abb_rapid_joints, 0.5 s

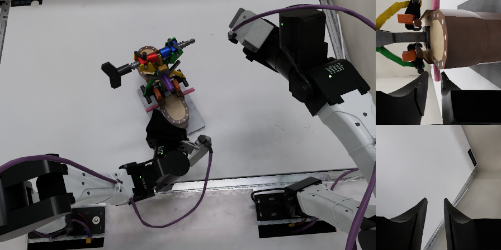R joints 17 68 65 -32 6 -47, 351 -241 248, 81 14 -57, 55 -54 64, 25. L joints -73 99 33 40 -60 59, 248 38 104, 96 -18 -21, -23 -10 -97, 20. Camera -30 -28 804, 33 -1 -94, -7 -100 -1
T_ROB_R: MoveAbsJ [17.5,68.5,65.2,-31.9,6.3,-46.7], vmax, fine, tool0;
T_ROB_R: g_MoveTo 24.8;
T_ROB_L: MoveAbsJ [-73.2,99.3,33.1,40.2,-60.4,59.1], vmax, fine, tool0;
T_ROB_L: g_MoveTo 20.0;

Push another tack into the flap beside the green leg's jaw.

T_ROB_R: g_MoveTo 25.6;
T_ROB_L: MoveAbsJ [-74.1,97.6,31.3,37.6,-62.2,57.6], vmax, fine, tool0;
T_ROB_L: g_MoveTo 19.0;
